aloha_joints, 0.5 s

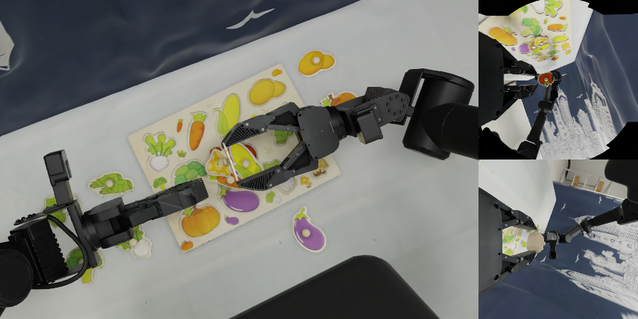R joints -39 -40 90 -56 -43 -69 41, 343 -36 132, -2 100 0, 94 2 34, 58. L joints -34 53 -70 -91 95 28 -50, 319 27 136, 0 -100 0, -35 0 94, 25. Camera 141 32 1088, 20 -8 -98, -36 -93 0
[-0.597, 0.924, -1.220, -1.589, 1.656, 0.497, -0.872, 0.23, -0.677, -0.697, 1.564, -0.986, -0.746, -1.203, 0.719, 0.53]

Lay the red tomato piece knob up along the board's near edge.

[-0.626, 0.838, -1.218, -1.512, 1.667, 0.512, -0.884, 0.24, -0.677, -0.696, 1.564, -0.983, -0.746, -1.205, 0.719, 0.42]
